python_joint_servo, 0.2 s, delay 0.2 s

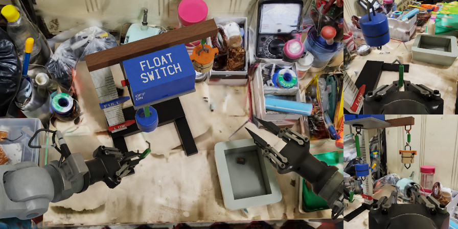R joints -60 24 -16 90 52 34 -17, 448 -223 205, 71 69 -14, 69 -72 0, 31. L joints -17 -46 106 -99 -65 -10 -9, 417 28 113, 37 -68 -64, -90 -43 -6, 9. Camera 121 -30 1148, 36 -2 -93, -4 -100 0
right.servo_j([-1.049, 0.423, -0.277, 1.572, 0.900, 0.586, -0.305])
right.gripper.move(0.031)
left.servo_j([-0.294, -0.796, 1.844, -1.733, -1.132, -0.174, -0.157])
left.gripper.move(0.009)

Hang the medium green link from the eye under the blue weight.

left.servo_j([-0.195, -0.794, 1.815, -1.598, -0.856, -0.427, -0.185])
left.gripper.move(0.000)
